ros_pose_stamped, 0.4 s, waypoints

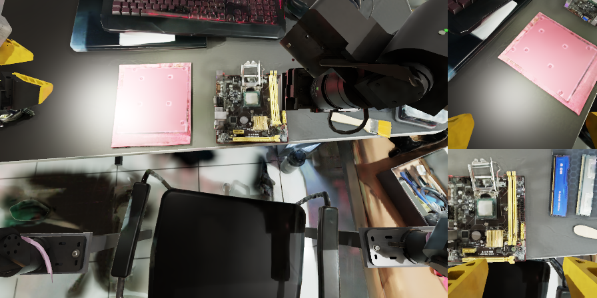R 282 -154 162, 45 0 -90, 1 -100 1, 64. L 336 355 166, 38 -60 -70, -78 -62 10, 94. Camera 60 4 550, 29 -1 -96, -2 -100 0
right_pose: {position: {x: 0.2821, y: -0.1541, z: 0.1619}, orientation: {x: 0.973, y: 0.004, z: 0.229, w: 0.003}}
right_gripper: {position: 0.0645}
left_pose: {position: {x: 0.3365, y: 0.3549, z: 0.1656}, orientation: {x: 0.838, y: -0.385, z: 0.324, w: 0.208}}
left_gripper: {position: 0.0944}

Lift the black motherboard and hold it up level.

right_pose: {position: {x: 0.2898, y: -0.0680, z: 0.1304}, orientation: {x: 0.968, y: -0.006, z: 0.251, w: 0.009}}
right_gripper: {position: 0.0599}
left_pose: {position: {x: 0.3495, y: 0.3168, z: 0.1263}, orientation: {x: 0.741, y: -0.498, z: 0.344, w: 0.290}}
